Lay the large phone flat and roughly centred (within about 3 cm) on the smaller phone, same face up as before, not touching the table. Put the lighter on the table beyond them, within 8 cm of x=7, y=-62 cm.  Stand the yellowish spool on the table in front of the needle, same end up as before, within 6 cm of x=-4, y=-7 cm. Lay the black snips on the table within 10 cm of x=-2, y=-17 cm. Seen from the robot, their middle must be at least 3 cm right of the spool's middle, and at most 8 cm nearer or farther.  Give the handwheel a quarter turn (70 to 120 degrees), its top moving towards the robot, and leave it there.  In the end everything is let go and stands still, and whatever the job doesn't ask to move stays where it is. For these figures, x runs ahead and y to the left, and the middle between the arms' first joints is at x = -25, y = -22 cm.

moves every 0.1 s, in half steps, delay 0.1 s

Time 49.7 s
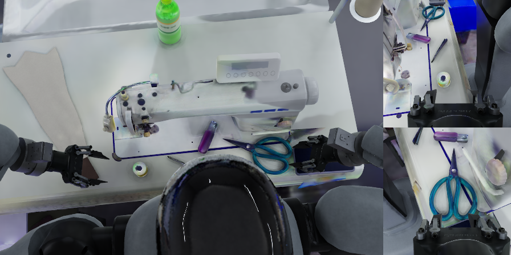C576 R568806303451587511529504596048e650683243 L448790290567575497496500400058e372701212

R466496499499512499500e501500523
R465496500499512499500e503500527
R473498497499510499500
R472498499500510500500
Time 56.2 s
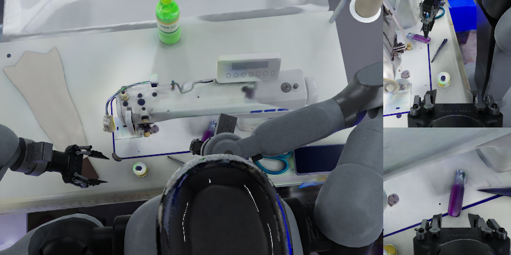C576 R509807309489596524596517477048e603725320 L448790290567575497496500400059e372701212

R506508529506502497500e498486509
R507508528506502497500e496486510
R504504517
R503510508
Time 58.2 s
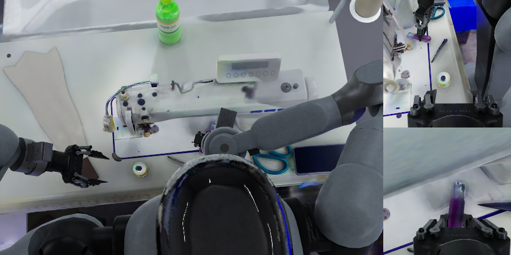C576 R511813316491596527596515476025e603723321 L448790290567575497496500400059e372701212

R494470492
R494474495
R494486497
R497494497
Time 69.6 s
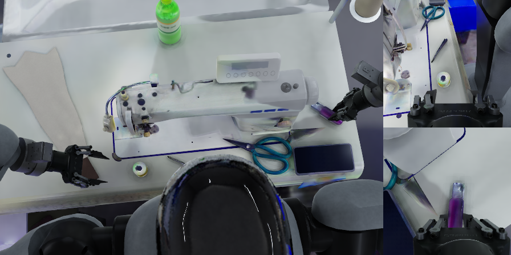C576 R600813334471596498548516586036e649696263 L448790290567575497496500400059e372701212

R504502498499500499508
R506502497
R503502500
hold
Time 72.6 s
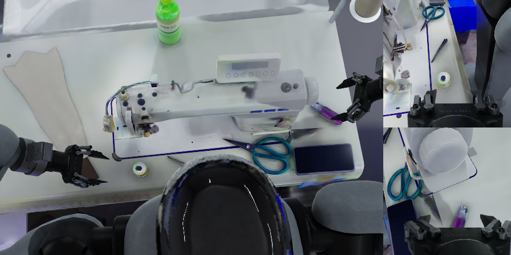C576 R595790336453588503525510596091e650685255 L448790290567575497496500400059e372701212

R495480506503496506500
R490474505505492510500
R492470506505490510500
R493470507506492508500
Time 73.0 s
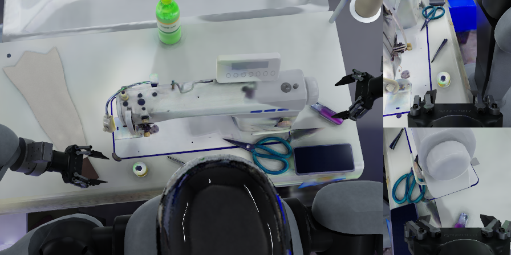C576 R593786336448585503520509598091e650684255 L448790290567575497496500400059e372701212

R489468509508492510500
R494480503503494506500
R496480504503494506500
R492474506505492510500
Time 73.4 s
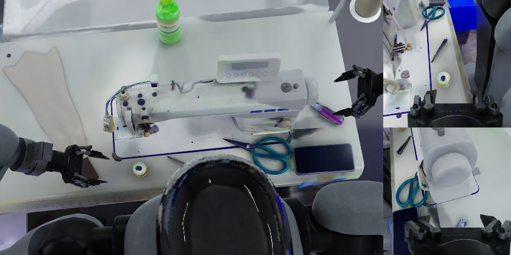C576 R591781336444583502514507599091e650684254 L448790290567575497496500400059e372701212

R490470508505492510500
R490470508505490510500
R488470508505490513500
R488470508503492511500
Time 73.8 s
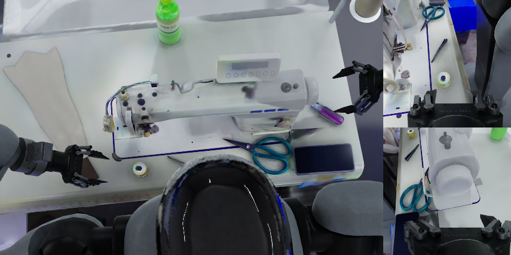C576 R589776337438578500506505600091e650685255 L448790290567575497496500400059e372701212

R489470506505490510500
R488468508505490510500
R490470508503490511500
R490472508503490511500
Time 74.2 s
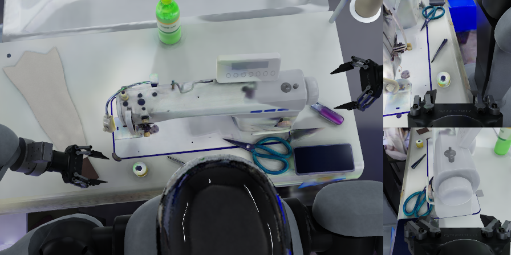C576 R587770337432574497499503600091e650686256 L448790290567575497496500400059e372701212

R483484506503494508500
R475494504503494508500
R472498501502494507500
R473500500502494507500
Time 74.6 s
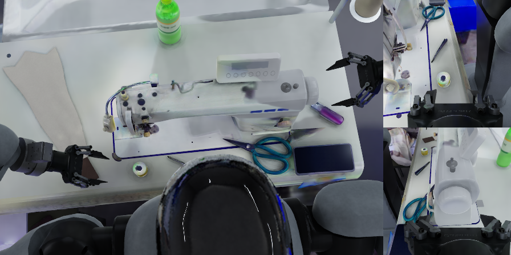C576 R584767338428570495493501600091e650689258 L448790290567575497496500400059e372701212

R477500501502494507500
R479500500500496506500
R487498499
R490502499
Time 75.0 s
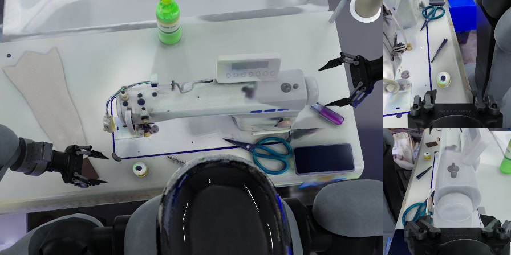C576 R580768338426567493490500600091e650691260 L448790290567575497496500400059e372701212

R487506499
R486508498
R489508498
R490508496
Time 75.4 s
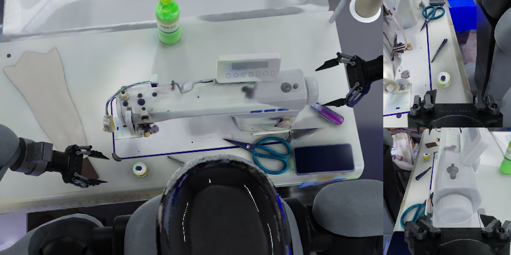C576 R578769339426567493490500600091e650691261 L448790290567575497496500400059e372701212

R490508496
R490508496
R490506496
R490506496
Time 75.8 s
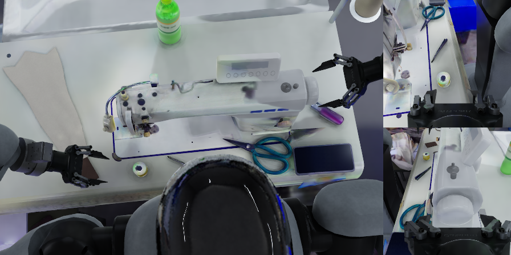C576 R576770338426567493490500600091e650692261 L448790290567575497496500400059e372701212

R491508498
R490508499
R489508498
R490506496
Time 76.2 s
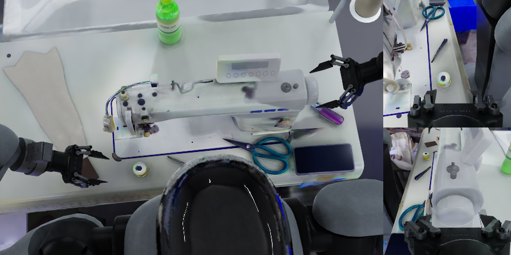C576 R575771338426567493490500600091e650692262 L448790290567575497496500400059e372701212

R490506496
R491504498
R494502497500498500494
R499502499500498500494
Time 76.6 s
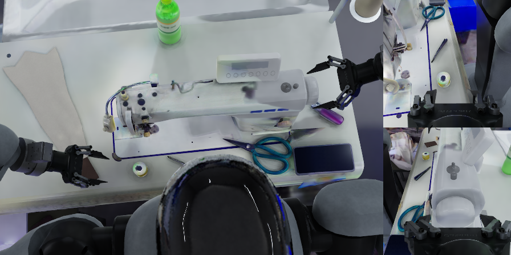C576 R574773338426567492490500599090e650693262 L448790290567575497496500400059e372701212

R499500499500500500488
R500500500500500500488
R500500500500500500488
R499500499500500500488
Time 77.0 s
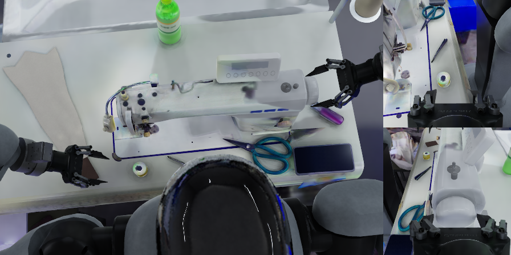C576 R574773338426567492490500599077e650693262 L448790290567575497496500400059e372701212

R500500500500500500488
R500500497500500500488
R500500497500500500494
R500500497500500500494
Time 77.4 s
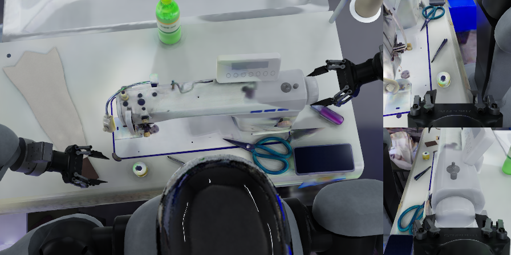C576 R574773338426567493490500600072e650693262 L448790290567575497496500400059e372701212

R500500497500500500494
R500500497500500500504
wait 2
R500500500504500501500
R500500500510500501500
R500500500517500502500
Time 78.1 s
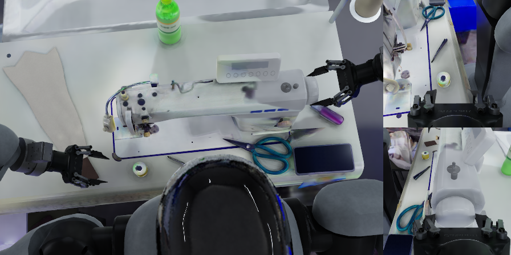C576 R574773338426567494490497599072e650692261 L448790290567575497496500400059e372701212

R499500501524500503500
R499500501530500503500
R500500500536500503500
R500500500537500504500
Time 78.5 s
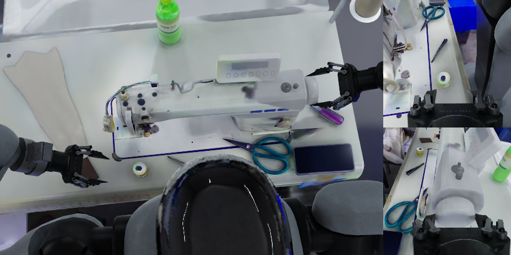C576 R574773339425565507490478597072e650685256 L448790290567575497496500400059e372701212

R500498500537500504500
R500498500536500503500
R500500500534500504500
R500500500534500504500
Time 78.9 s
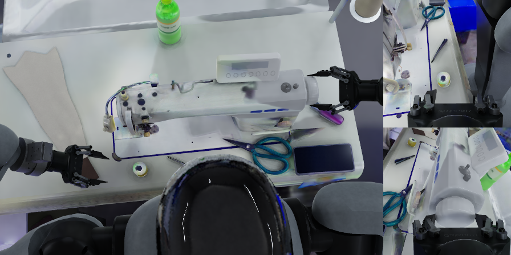C576 R573772339423559524491453588072e650677250 L448790290567575497496500400059e372701212

R500498500534500504500
R500498497536500505500
R500498497537500504500e497484500
R501500499534502504500e499490504
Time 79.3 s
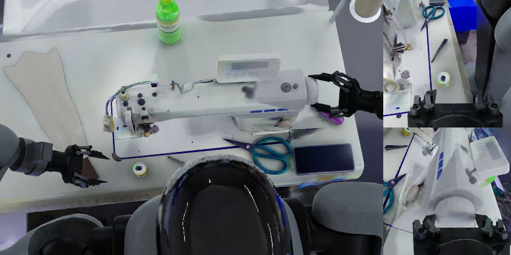C576 R573772340421548539492430571072e649674247 L448790290567575497496500400059e372701212

R500500497534500504500
R500500497534500504500
R500500497534500504500
R500500497534500504500
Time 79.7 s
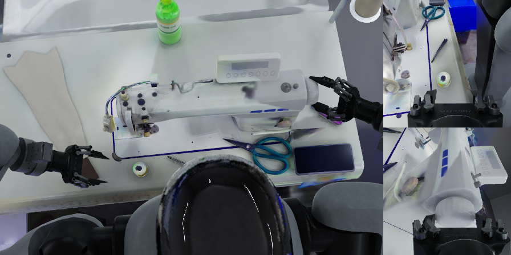C576 R573772340421535550494414550072e649674249 L448790290567575497496500400059e372701212

R500500497534498504500
R500500497533498505500
R500500497536500505500
R501500499536500505500
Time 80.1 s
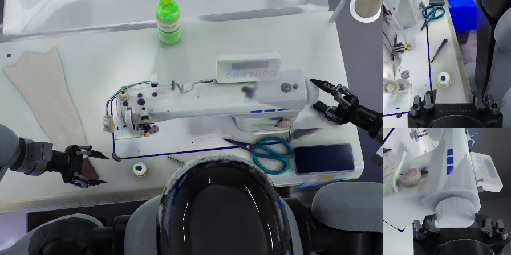C576 R573771340420516558497403523072e650681253 L448790290567575497496500400059e372701212

R500500497533498505500
R501502496531498504500
R503502497529500504500
R500502497523500505500
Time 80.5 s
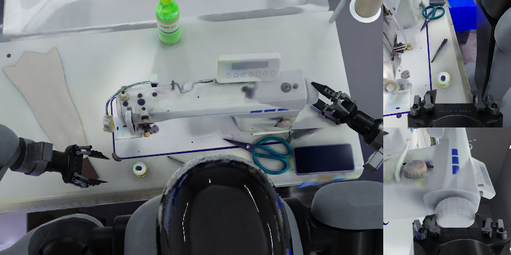C576 R573771340420502559499400501072e650687257 L448790290567575497496500400059e372701212

R501502496517500502500
R501502496509498502500
R500504497
R501504499
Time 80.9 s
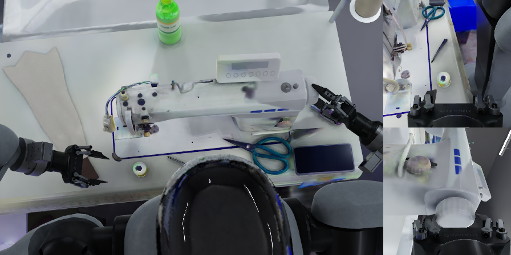C576 R573770340420494559501400491072e650692260 L448790290567575497496500400059e372701212

R501502499
R501504499
R501504499
R501502499
R501502499
R501504499
R501502499
R501502499
R501502499
hold
R501502499499500499522
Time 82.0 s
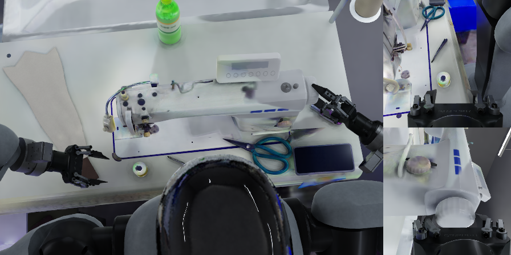C576 R573770340419493559501400491072e650693260 L448790290567575497496500400059e372701212

R501502499499500499522
R501498499500500500517
R499494501501500501505
R499496501
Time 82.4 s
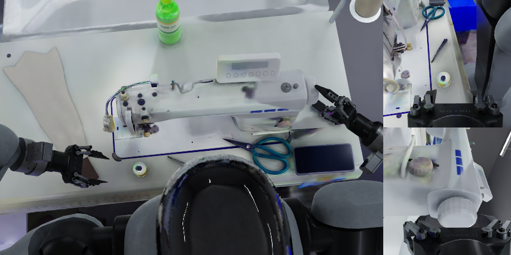C576 R574771340419495559501400492093e650692260 L448790290567575497496500400059e372701212

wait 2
R508498494
R518500486
R523504483
R522506485
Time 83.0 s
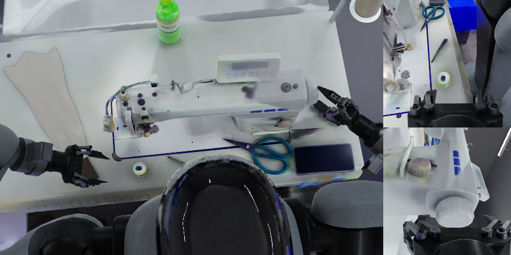C576 R575770338419494559501400491093e650692260 L448790290567575497496500400059e372701212

R515504489
R514504491
R515504489
R516504488
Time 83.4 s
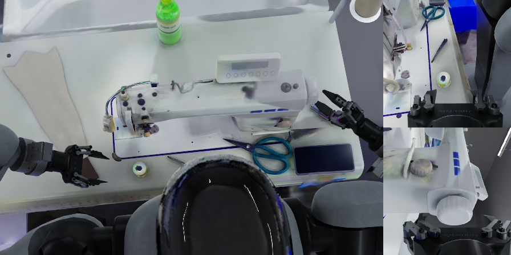C576 R579771336419494559501400491093e650691259 L448790290567575497496500400059e372701212

R515504489
R514504491
R512504492
R510502492
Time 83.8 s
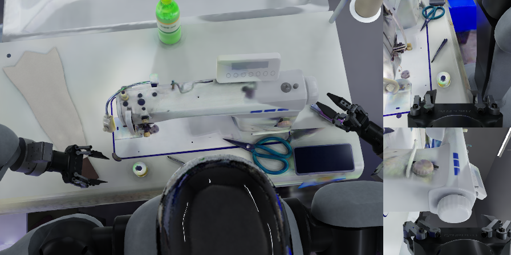C576 R581771335419494559501400491093e650690259 L448790290567575497496500400059e372701212

R510502492
R510502492
R510504492
R511504491
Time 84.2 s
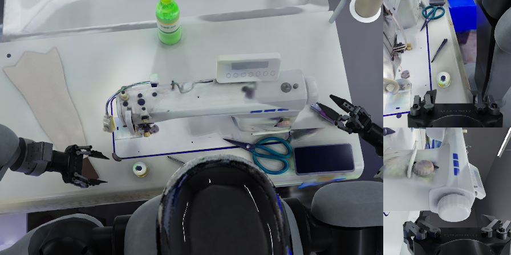C576 R582771333419494559501400491093e650690259 L448790290567575497496500400059e372701212

R512504492
R511504494
R510502492
R510502492
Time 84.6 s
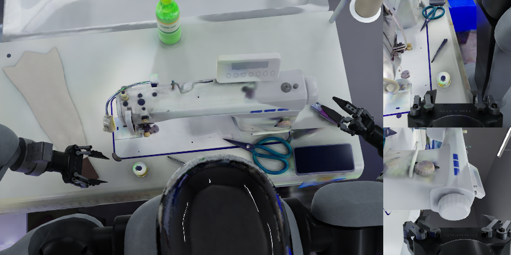C576 R584771332419494559501400491093e650690259 L448790290567575497496500400059e372701212

R511502494
R508502494
R504502496
R503502497
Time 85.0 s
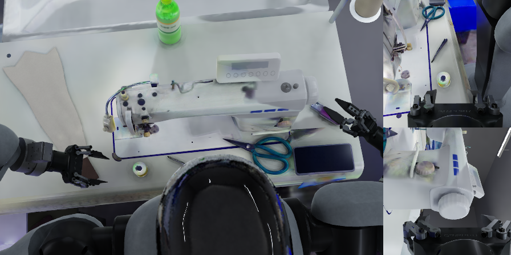C576 R585771331419494559501400491093e650689259 L448790290567575497496500400059e372701212

hold
hold
hold
hold
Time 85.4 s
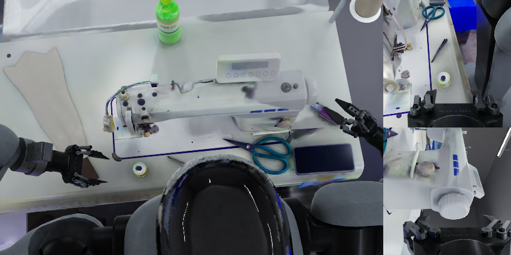C576 R585771331419494559501400491093e650689258 L448790290567575497496500400059e372701212

hold
hold
hold
hold
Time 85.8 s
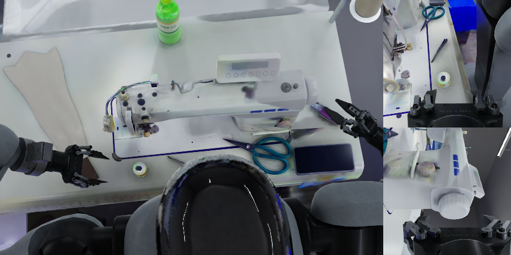C576 R585772331419494559501400491093e650689258 L448790290567575497496500400059e372701212

hold
hold
hold
hold
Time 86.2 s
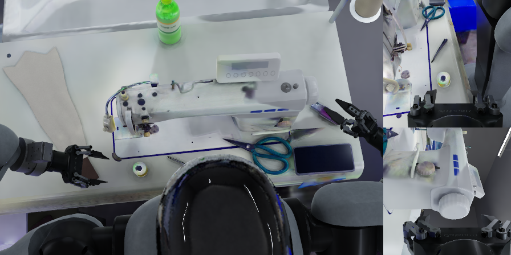C576 R586772331419494559501400491093e650689258 L448790290567575497496500400059e372701212

done
